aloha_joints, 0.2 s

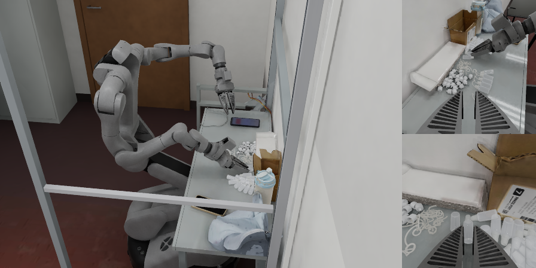R joints -91 2 -15 -125 -8 -66 5, 578 -70 23, 76 20 -61, 26 -97 0, 18. L joints 82 71 -5 -114 -34 41 -65, 481 219 174, 27 -65 -71, -92 -39 1, 23. Camera 518 -1548 1231, -9 82 -56, 99 11 0
[1.424, 1.241, -0.080, -1.994, -0.593, 0.723, -1.143, 0.19, -1.589, 0.037, -0.257, -2.174, -0.135, -1.156, 0.086, 0.15]

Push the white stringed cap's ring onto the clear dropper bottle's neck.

[1.328, 1.241, 0.023, -2.036, -0.587, 0.803, -1.101, 0.19, -1.620, 0.026, -0.261, -2.237, -0.139, -1.188, 0.089, 0.10]
